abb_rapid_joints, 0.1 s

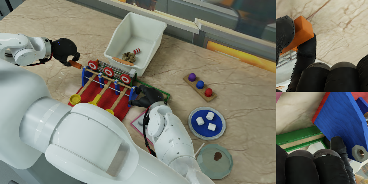R joints -81 -36 39 -95 -12 -6 -9, 394 -120 61, -9 85 -52, -98 2 20, 53, tips -39 -111 199, -30 -176 194, -18 -125 116, -7 -127 104, 11 -118 94. L joints 66 -25 -30 -110 42 16 -11, 427 204 87, -1 -30 -95, 100 -4 0, 15, tips -5 143 202, -5 159 188, -20 130 109, -8 128 98, 9 125 91. Camera -151 -400 964, 52 26 -81, 44 -90 0
T_ROB_R: MoveAbsJ [-80.9,-35.9,39.5,-94.9,-12.2,-5.7,-8.7], vmax, fine, tool0;
T_ROB_R: g_MoveTo 52.6;
T_ROB_R: Set_thumb [-38.7,-111.1,198.8];
T_ROB_R: Set_index [-29.6,-176.0,193.5];
T_ROB_R: Set_middle [-18.0,-125.3,116.2];
T_ROB_R: Set_ring [-6.6,-126.5,104.3];
T_ROB_R: Set_little [11.1,-117.7,93.6];
T_ROB_L: MoveAbsJ [65.8,-25.2,-30.4,-109.8,42.4,16.1,-11.0], vmax, fine, tool0;
T_ROB_L: g_MoveTo 14.6;
T_ROB_L: Set_thumb [-5.1,142.7,201.6];
T_ROB_L: Set_index [-5.4,159.1,187.6];
T_ROB_L: Set_middle [-19.9,129.6,108.7];
T_ROB_L: Set_ring [-7.7,128.1,98.2];
T_ROB_L: Set_little [8.5,125.2,91.3];

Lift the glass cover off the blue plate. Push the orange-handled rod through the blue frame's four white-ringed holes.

T_ROB_R: g_MoveTo 55.5;
T_ROB_R: Set_thumb [-38.3,-111.3,198.7];
T_ROB_R: Set_index [-29.3,-175.7,193.5];
T_ROB_R: Set_ring [-6.7,-126.6,104.3];
T_ROB_L: MoveAbsJ [65.6,-25.9,-30.2,-110.2,42.9,16.8,-11.7], vmax, fine, tool0;
T_ROB_L: g_MoveTo 0.0;
T_ROB_L: Set_thumb [-5.5,142.7,201.7];
T_ROB_L: Set_index [-5.6,159.4,187.7];
